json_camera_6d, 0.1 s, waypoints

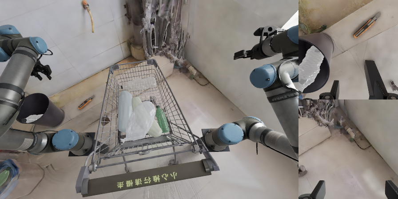R 519 -231 752, 2 -6 100, 100 0 -2, 87. L -683 -139 890, 1 62 79, 100 -8 5, 55. Camera 1429, -2 -44 -90
{"right": {"position": [0.519, -0.231, 0.752], "rotation": [-0.006, -0.998, -0.058, 1.000, -0.005, -0.018], "gripper": 0.087}, "left": {"position": [-0.683, -0.139, 0.890], "rotation": [-0.090, -0.785, 0.613, 0.996, -0.075, 0.051], "gripper": 0.055}}

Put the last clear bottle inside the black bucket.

{"right": {"position": [0.519, -0.231, 0.752], "rotation": [-0.006, -0.998, -0.058, 1.000, -0.005, -0.018], "gripper": 0.087}, "left": {"position": [-0.563, -0.211, 0.922], "rotation": [0.307, -0.736, 0.604, 0.946, 0.305, -0.108], "gripper": 0.056}}
